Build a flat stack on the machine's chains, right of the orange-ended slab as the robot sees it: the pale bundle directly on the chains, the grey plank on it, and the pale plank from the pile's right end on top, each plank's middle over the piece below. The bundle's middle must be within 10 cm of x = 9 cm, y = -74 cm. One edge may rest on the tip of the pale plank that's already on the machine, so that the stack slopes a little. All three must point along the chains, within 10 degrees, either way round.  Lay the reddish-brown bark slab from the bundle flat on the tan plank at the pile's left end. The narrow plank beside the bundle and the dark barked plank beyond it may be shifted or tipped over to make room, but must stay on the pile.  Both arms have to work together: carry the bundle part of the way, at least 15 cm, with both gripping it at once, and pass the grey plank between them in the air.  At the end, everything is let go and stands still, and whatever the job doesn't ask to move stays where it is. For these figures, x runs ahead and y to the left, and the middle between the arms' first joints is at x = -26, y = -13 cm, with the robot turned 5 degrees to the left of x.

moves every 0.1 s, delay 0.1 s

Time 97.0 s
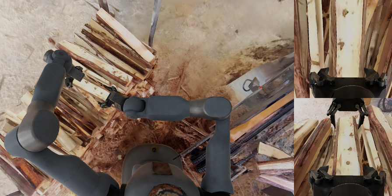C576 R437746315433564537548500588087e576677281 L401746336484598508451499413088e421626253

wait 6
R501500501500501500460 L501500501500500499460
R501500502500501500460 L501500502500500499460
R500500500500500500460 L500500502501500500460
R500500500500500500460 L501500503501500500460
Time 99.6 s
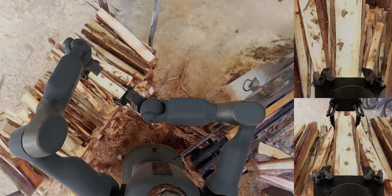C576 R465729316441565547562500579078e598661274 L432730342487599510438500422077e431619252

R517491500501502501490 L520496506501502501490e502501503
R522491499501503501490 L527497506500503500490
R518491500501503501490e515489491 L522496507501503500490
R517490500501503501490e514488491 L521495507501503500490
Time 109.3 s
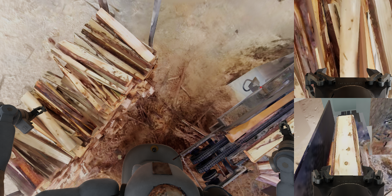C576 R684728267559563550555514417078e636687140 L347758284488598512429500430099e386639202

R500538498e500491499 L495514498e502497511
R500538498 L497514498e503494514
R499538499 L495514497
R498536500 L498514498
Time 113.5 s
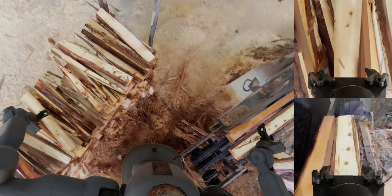C576 R683765267559564549555513417078e641683146 L343778284487598512429500429092e391638225

R501505501 L500505502
R501504501 L500505502
R502504500 L500504501e503500509
R502504500 L499504501e504499511
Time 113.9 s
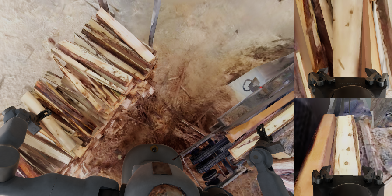C576 R683767267559564549555513417078e641683147 L343780284488598513429501429092e391639226

R501505500 L498503500
R501505500 L499504500
R501505500 L500503502
R502505500 L500504501
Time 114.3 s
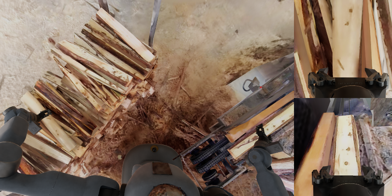C576 R683770267559564549555513417078e642683148 L342781284488598512429500429092e392640229

R501505501 L500504502e502501508
R501504500 L501503502e504499509
hold
hold
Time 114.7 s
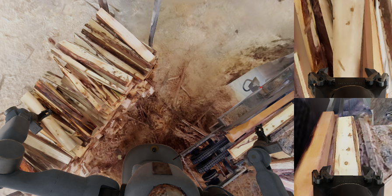C576 R683771267559564549555513417078e642683148 L343782285488598512429500429092e392640231

hold
hold
R501500500500500500514 L500499500500499500460
R502500499500500500509 L500499500500499500460
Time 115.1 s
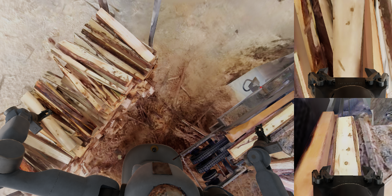C576 R683771267559564550555513417078e642683148 L343782285488598513430500429082e393640231

R501486499500500501507 L499500499500500500460
R500476496 L501500501500500500460
R499469495 L501486501500500500460e508488503
R499470494 L501471501500500500460e514479502
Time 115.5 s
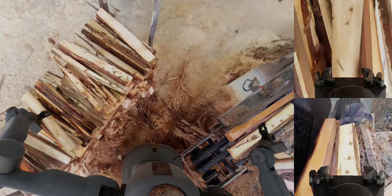C576 R684760268559563551555514418086e640684145 L343781284488599512430500429073e394638231

R499470495 L499461503
R499470495 L500462503
R499470496 L503464502
R499470496 L504463503
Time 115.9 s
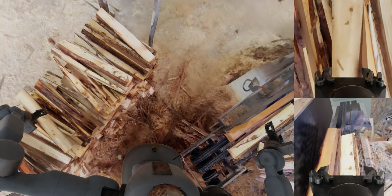C576 R684746268559563550555514418086e637684141 L343766284487599511430499429073e400629230

R499469496 L509464503
R499469496 L511465502e522475499
R497469498 L515467502e525475501
R496470499499499500500 L516468502
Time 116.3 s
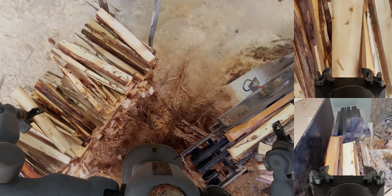C576 R684731267559563550555514417086e636685140 L347752284487598512430500429073e407620228

R491471503499498500500 L520469502
R487473505498497500500 L520469501
R480477510497495499500 L522471502
R477480512497494499500 L523473503
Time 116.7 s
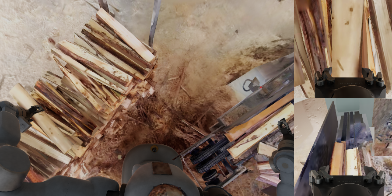C576 R679718270558563552558512420086e638685142 L355740285488598512430500429073e417612226

R472487514497493499500 L526477505500501500490
R471492515497493499500e509486513 L528479506
R468499516497492499500e509483514 L532483508500502500490e530485502
R469502515496492499500 L533485509e530486502
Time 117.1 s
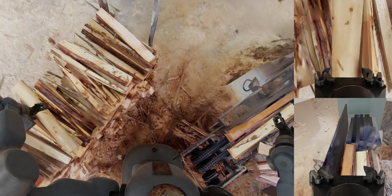C576 R669712278555562556566509426086e642683148 L366732287488598512429500429073e427605225

R467505515496492499500 L534489509500502500490
R468505516496492498500 L534491508
R467507515496492498500 L534493510500502500490
R468507514496492499500e509489520 L534495511500503500490e514493492
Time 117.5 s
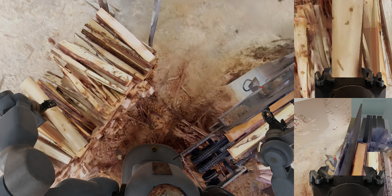C576 R656712286550562560574505433086e646680156 L380728290488598513428500431073e437601225

R467507513497492499500e508489519 L534496510e508494489
R467507512497492499500 L535494511500502500490
R465507510496491499500 L534493511500503501490
R466507510497491500500 L533494510e503496487
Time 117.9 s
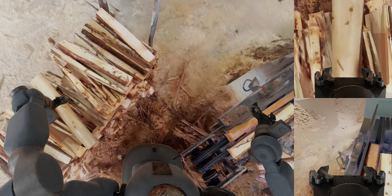C576 R643712292544563564582502442086e650678164 L394726294488598513426500433073e441599223

R466507508497491500500 L534496509500502500490e493497483
R465507507497491500500 L536495512
R464507506497490499500 L535494512500503500490
R464508505498490499500 L533494511500503501490e497499491
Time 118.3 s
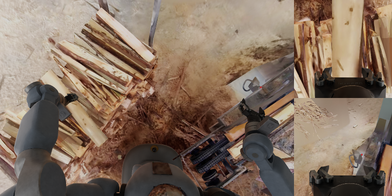C576 R629713297536563569588501453086e652678171 L408725298489598513425500434073e443597220

R465508503498490500500 L534496510e486500487
R464508502498490501500 L536495511501502499490
R464508502497490500500 L536495511
R463508503498490500500 L534495509500502501490e493501497
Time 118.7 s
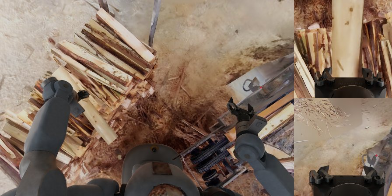C576 R614714300526563573594501466086e654678178 L422723301490598514424501435073e443597218

R464507503498490500500 L534497509500503501490e482504495
R464508502498490500500 L536496510
R464508502498490500500 L536496510500502500490
R465509502498490500500 L534497508e488504505
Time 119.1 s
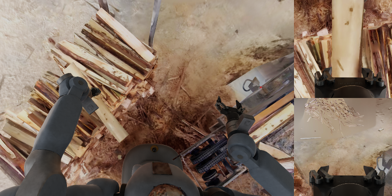C576 R600714303516562576598500479086e655678187 L436722304490599514422500437073e441598219

R465509502497490500500 L534497509500502501490e478507504
R465509502497490500500 L537497510
R465508502498490499500 L537497510501503500490
R466508502498490499500 L534497509e496504511
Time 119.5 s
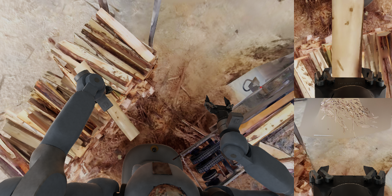C576 R585714306505562578600500493086e655678197 L451722306489598514421500439073e440599222

R465508500497489500500 L534497508500502500490e490507512
R465507500497490500500 L537498509
R466505500498490499500 L536497510501502500490
R466504499498490499500 L534497509e500506515
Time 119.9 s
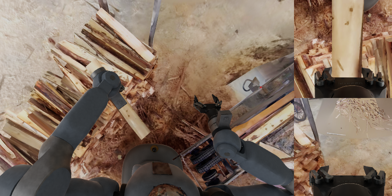C576 R570715308493563577600500508086e654678207 L465722309490599514420500440073e441601228

R467503497498490500500 L534497509500502501490e494509518
R466503496498490500500e494492522 L537497509
R467502495498490499500e493490522 L537496510501502499490
R467501495498490499500 L535497510e502508518
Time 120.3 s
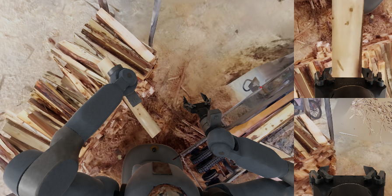C576 R556714307482563576597500523086e652677217 L479722311490599514419500442073e444603235

R467500494498490499500 L535497509501502500490e497511522
R467500493498490499500 L537497509
R467499492499490499500 L537496509501502500490
R468499492499490499500 L536496510e507512522
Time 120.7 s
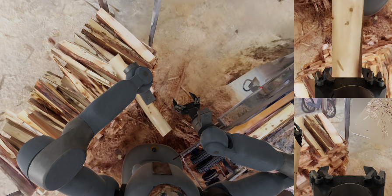C576 R541712306472563572593500537086e649674227 L493722313490598514418500443073e447606242

R470500493498491499500e490486518 L533496509500502500490e499515524
R476500495498493499500e491484515 L529497507
R482501496499494499500 L523497507
R491504497498497499500 L513497504e496509511
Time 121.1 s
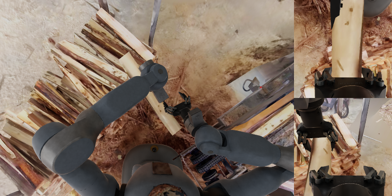C576 R530709304463563569588500547086e645671234 L504721315490598514417499445073e450610249

R494505497498498499500 L511497504e491511512
R493504497498497499500 L512497503
R491504497498497499500e496489504 L513497503501501499490
R494503498499498499500e497487503 L510496503
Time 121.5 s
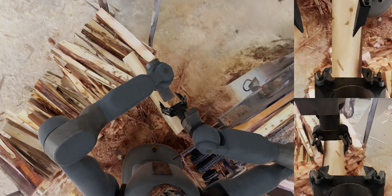C576 R526709303461563567586500551086e644669236 L508721316490598514417499445073e450613253

R496504498 L509497503e496507508
R497505498498499499500 L508497503e495509509
R497505498498498499500 L507497502
R498505499 L507496502
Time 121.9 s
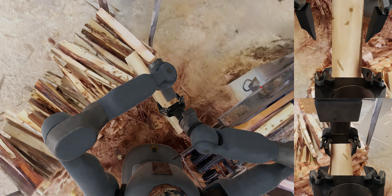C576 R523709303459563566585500553086e643666237 L511721317490598514416500445073e450615256

R497505498498499499500e498490501 L507497502500501500490
R498505498e498488499 L505497501e497505505
R502505500 L503497501e495505504
R503505500 L501497501
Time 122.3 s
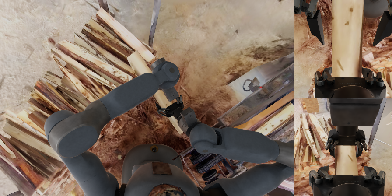C576 R521708303458563565584500554086e642663238 L513721317490598514416499446073e451616257

R503506499 L500497501
R503506499 L500497501
R503506499 L501497501
R503506499 L501497501
R503506499 L501497501
R503506499 L500497501
R503504500 L500498501
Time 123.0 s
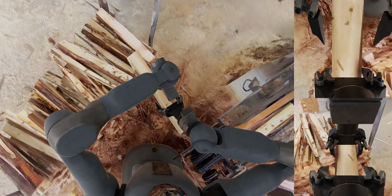C576 R522709303458563565584500554086e642663238 L513721317490598514416499446073e450616257

R502503500
R501502500
hold
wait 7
R496508507
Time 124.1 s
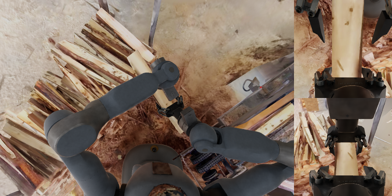C576 R522710302459564565584500554086e642664239 L513721317490598515416500446073e450616257

R493514512
R493516511
R496509506
R496507505e496494503
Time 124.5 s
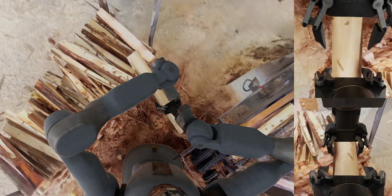C576 R520715307459564565584500554086e640664242 L513721317490598515416500446073e450616257

R495506506e496493504
R496506507
R497505505
R497505504
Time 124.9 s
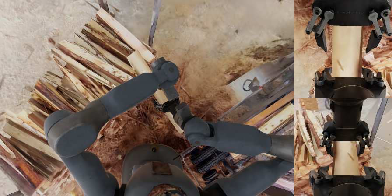C576 R519717309459564565584500554086e638664244 L513721317490598515416500446073e450616257

R497504503
R497504503
R497505503e497494502
R497503503e497493501
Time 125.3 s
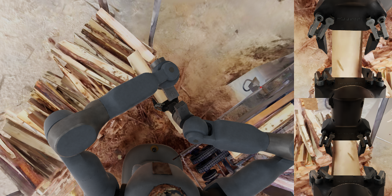C576 R518719310459564564584500554086e637664245 L513721317490598515416500446073e450616257

R499500502
hold
hold
hold
R499499500500499500460
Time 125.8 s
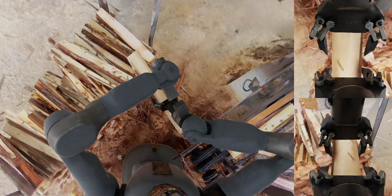C576 R518720311459565565584500554086e637662245 L513721317490598515416500446073e450616257

R500499500500499500460
R501499501501500500460
R501499501500500500460
R501500500500500500460
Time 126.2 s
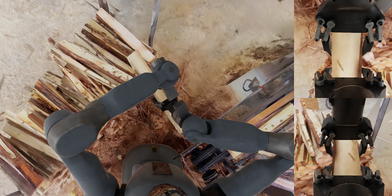C576 R517719311458564564584500554071e637662245 L512721317490598515416500446073e450616257

R501500500500500500460
hold
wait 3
L500500499500500500523
L500500499500500500523
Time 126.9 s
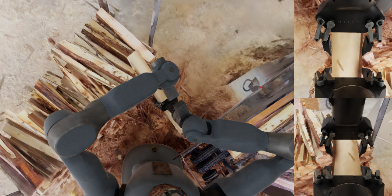C576 R517720310458564564584500554071e637662245 L513720317490598515416500446074e450616257

L500500500500500500520
R499496502 L500502499500500500507
R499496502
R499496502 L499502499
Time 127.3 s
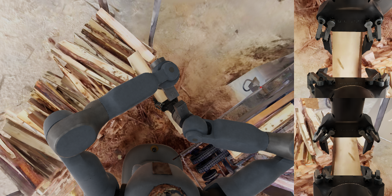C576 R518720310459565564584500554071e637663245 L513720317491598515416500446094e450616257

R499497501
R499497501 L498487501
R499498501 L497474502
R514496502501504500490 L494466504
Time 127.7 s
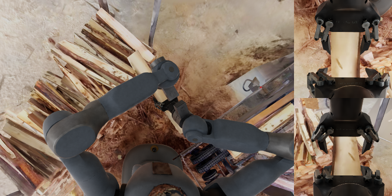C576 R518720310459565564584500554071e638663243 L512716317490598515416500446094e449615256

R528494504501508500490 L490469503
R536493505500510500490 L482477502
R535494503500509500490 L476485500
R536494504501509500490 L471493498
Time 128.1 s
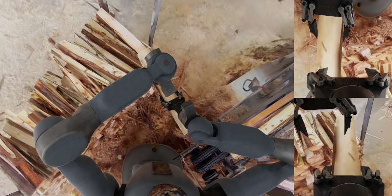C576 R531718312467565569590500543071e643663237 L506705319491598515416501446094e444613251

R536495503500509500490 L471499496
R536496503500509500490e513498474 L471501496499499501500e489493485
R536495503500509500490e512499474 L472501496e492492484
R536495503500509500490 L473500498
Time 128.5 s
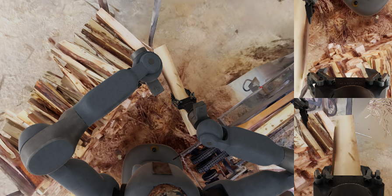C576 R545716313476564573595501531071e648664226 L495705318491598515416500446094e437612247

R536496503500510499490 L474501497
R536496502500510499490 L476501497500499500500
R536496501500509500490 L477501497e496492485
R537497500500509500490 L478501497e500490484
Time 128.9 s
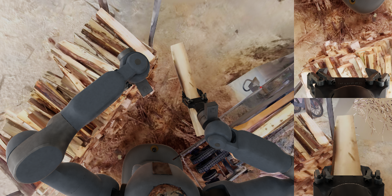C576 R560714313486564575598500518071e651667217 L485705318491598515417501445094e432611242

R537497499500510500490 L478500497
R536497498500510500490 L480500497
R536497497500510500490 L480501498499499500500
R536498496500509500490 L481501498e500495489
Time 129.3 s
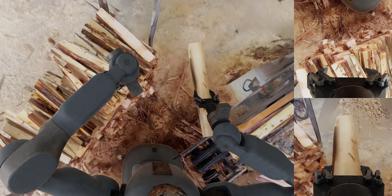C576 R573713312495565576600500506071e654670208 L478704317491598515417501445094e430609238

R536498496500509499490 L481501497e503492488
R536497495500510499490 L483499498
R535497495500510500490 L484500498500499501500
R535497495501510500490 L485501498
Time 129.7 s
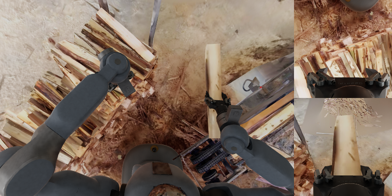C576 R590712310508565576600500490071e655674198 L470704317490598515417500444094e428608234

R536497494501510500490 L486501497
R536497494500510500490 L487501498e503495492
R536497494500510500490 L488501498e506493491
R536497495500510500490 L489500499
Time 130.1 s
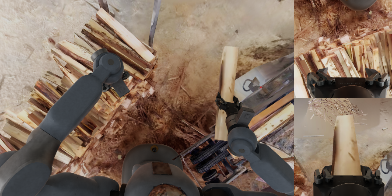C576 R604711307518565574597500476071e655678190 L465704317490598515417500444094e427607231

R537497495500510499490 L490501498
R536497495500510499490 L491501499
R537497495501510500490 L492501499
R537497494501510500490 L493501499e506495495
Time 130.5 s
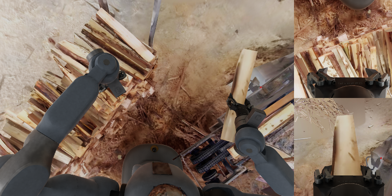C576 R619711304528565571593500463071e655682184 L462704317490598515417500444094e427607230

R537497493500510500490 L494500499e508493494
R536497492500510500490 L494500499
R536497491500510500490 L495501499
R536498489500510499490 L497501499500499500500
